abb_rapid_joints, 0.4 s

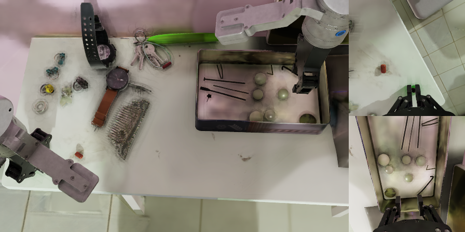R joints 117 37 -117 -86 32 45 77, 457 -179 85, 0 0 -100, 100 -5 0, 30. L joints -125 61 132 -118 -16 19 -71, 328 255 13, 0 0 -100, -88 47 0, 6. Camera 138 -6 708, 37 4 -93, 2 -100 -4
T_ROB_R: MoveAbsJ [116.9,36.5,-117.5,-86.2,32.1,45.2,77.3], vmax, fine, tool0;
T_ROB_R: g_MoveTo 29.9;
T_ROB_L: MoveAbsJ [-124.7,60.9,132.4,-118.0,-16.3,18.8,-71.0], vmax, fine, tool0;
T_ROB_L: g_MoveTo 6.4;

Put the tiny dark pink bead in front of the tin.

T_ROB_R: g_MoveTo 29.1;
T_ROB_L: MoveAbsJ [-126.4,56.9,128.8,-118.9,-21.0,22.9,-72.7], vmax, fine, tool0;
T_ROB_L: g_MoveTo 0.0;
